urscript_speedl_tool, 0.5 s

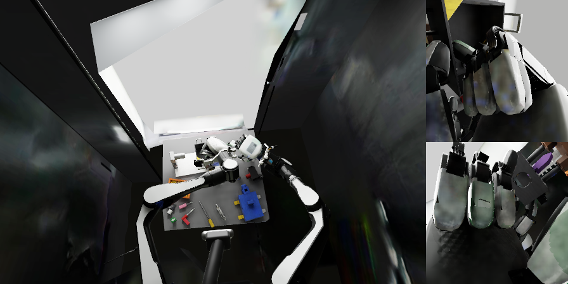R 85 1115 487, -77 62 -15, 60 62 -50, 69, tips 45 116 73, 50 24 82, 23 78 2, 36 76 -13, 48 75 -28. L -43 1064 416, -8 100 -2, -17 1 99, 2, tips 29 -89 61, 33 -65 66, 9 -85 -1, 27 -83 -16, 40 -82 -29. Camera 1189, -2 90 43, 100 2 0

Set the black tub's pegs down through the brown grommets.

speedl(in_tool([0.000, 0.000, 0.000, 0.00, 0.00, 0.00]), a=5) # right
rq_move(57) # right
set_thumb([0.000, 0.000, 0.000]) # right
set_index([0.000, 0.000, 0.000]) # right
set_middle([0.000, 0.000, 0.000]) # right
set_ring([0.000, 0.000, 0.000]) # right
set_little([0.000, 0.000, 0.000]) # right
speedl(in_tool([-0.013, -0.007, 0.012, -0.01, 0.01, 0.03]), a=5) # left
rq_move(255) # left
set_thumb([0.000, 0.000, 0.000]) # left
set_index([0.000, 0.000, 0.000]) # left
set_middle([0.000, 0.000, 0.000]) # left
set_ring([0.000, 0.000, 0.000]) # left
set_little([0.000, 0.000, 0.000]) # left
